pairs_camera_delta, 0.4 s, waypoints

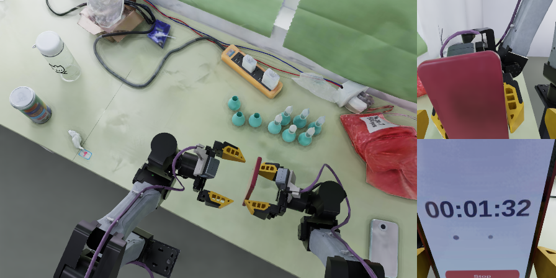R 112 118 899, -96 -27 11, 29 -85 44, 78. L 62 95 840, 95 29 -10, -31 90 -30, 92. Camera 1049, 0 -33 -94

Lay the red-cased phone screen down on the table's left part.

R: position x=-1 y=-7 z=-18 rotation rx=+6.5 ry=+0.0 rz=-2.3 grip=-41 | L: position x=+1 y=-5 z=+7 rotation rx=-1.6 ry=-1.8 rz=-3.3 grip=+1
